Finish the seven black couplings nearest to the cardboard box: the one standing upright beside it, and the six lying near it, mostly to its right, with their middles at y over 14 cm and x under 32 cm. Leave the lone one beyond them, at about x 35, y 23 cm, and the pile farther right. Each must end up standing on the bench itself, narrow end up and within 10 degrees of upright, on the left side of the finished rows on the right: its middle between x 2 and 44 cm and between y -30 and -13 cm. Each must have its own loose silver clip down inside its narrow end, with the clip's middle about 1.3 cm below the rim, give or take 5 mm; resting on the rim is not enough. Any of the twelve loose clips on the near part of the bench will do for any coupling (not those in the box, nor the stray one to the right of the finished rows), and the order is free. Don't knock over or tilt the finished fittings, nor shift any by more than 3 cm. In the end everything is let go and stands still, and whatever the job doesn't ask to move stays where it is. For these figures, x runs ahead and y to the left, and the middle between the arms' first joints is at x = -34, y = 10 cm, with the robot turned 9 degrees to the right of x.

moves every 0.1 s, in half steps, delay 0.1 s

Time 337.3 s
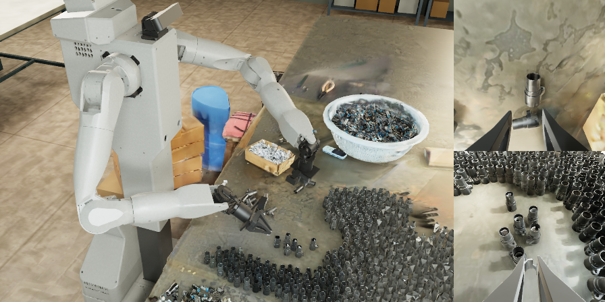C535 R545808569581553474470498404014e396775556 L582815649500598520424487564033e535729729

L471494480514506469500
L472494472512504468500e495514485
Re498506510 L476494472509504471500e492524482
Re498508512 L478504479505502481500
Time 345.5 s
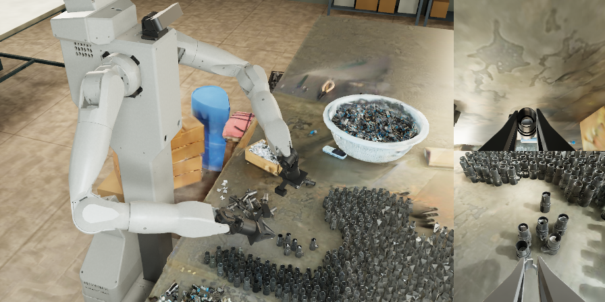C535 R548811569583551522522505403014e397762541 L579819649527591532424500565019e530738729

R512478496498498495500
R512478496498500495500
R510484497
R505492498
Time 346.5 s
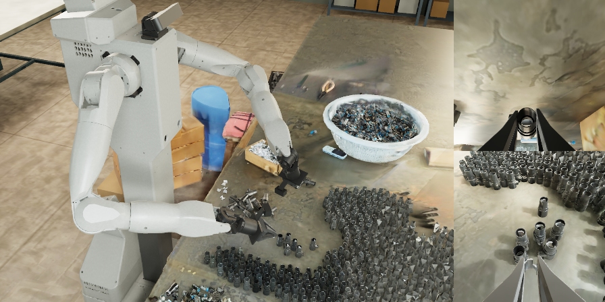C535 R549809568584550521522504403014e398762541 L579819649527591532424500565019e530738729

R517512517
R518514520497500501500
R517514517
R518512513497500503500
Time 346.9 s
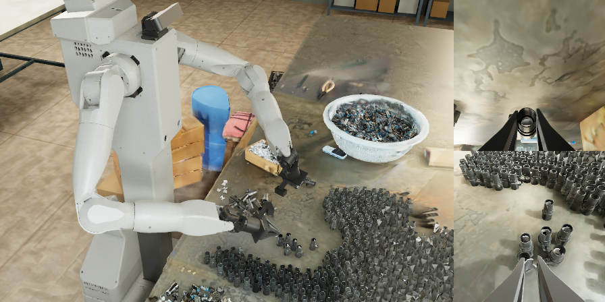C535 R552810571584550521523502403014e401764543 L579819649527591532424500565019e530738729

R518514513
R517512511
R512510507
R506508507
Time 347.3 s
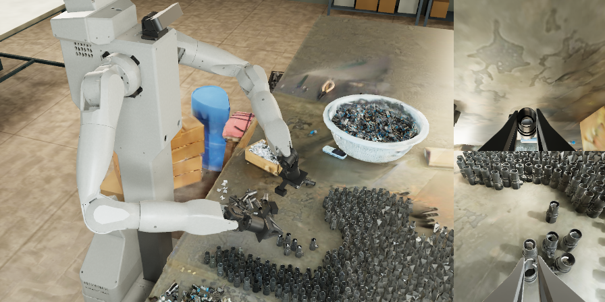C535 R556812574584551520523501403014e404766545 L579819649527591532424500565019e530738729

R507508505
R507506505
R506506507
R504504506
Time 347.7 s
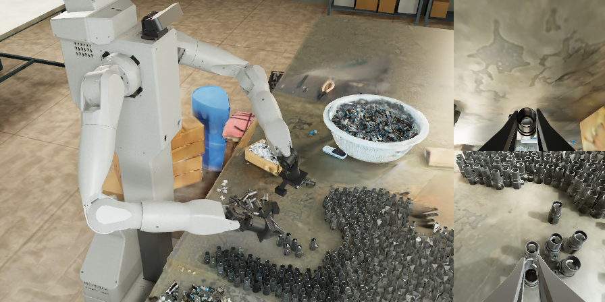C535 R557813575584551520523501403014e405767546 L579819649527591532424500565019e530738729

R502506505
R500510504
R500514506
R499514504
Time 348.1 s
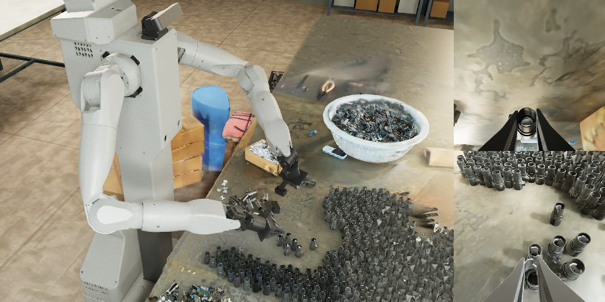C535 R558814576584550520523501403014e406767546 L579819649527591532424500565019e530738729

R497512503
R496508500
R496508499
R496508499
R496508499
R498506499
R498506499
R498506499
R498504499
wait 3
R500494500
R500486500
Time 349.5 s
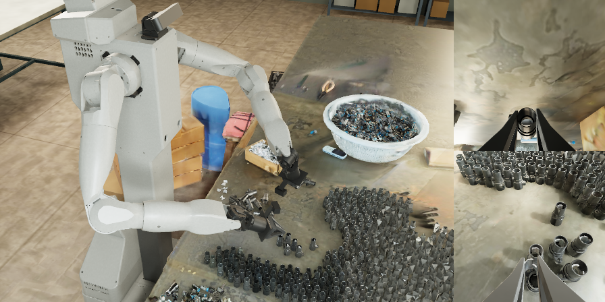C535 R558814576584551520523501403014e406768547 L579819649527591532424500565019e530738729

R500480500
R501474503
R484470485505500498500
R472466472507500498500
